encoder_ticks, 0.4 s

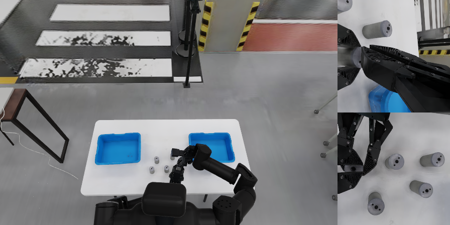R joints -46 -43 68 -108 -1 52 59, 410 -100 88, 0 34 -94, 100 0 0, 11. L joints -18 13 -75 -84 40 2 53, 407 -102 40, 85 -24 -46, -26 -96 0, 35. Camera -91 -1 1458, 56 -2 -83, -1 -100 1
1523,1562,2820,821,2038,2644,2718,11,1848,2191,1191,1098,2499,2075,2650,35

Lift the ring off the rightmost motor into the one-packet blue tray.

1524,1565,2822,828,2039,2638,2716,9,1848,2191,1191,1098,2499,2075,2650,27
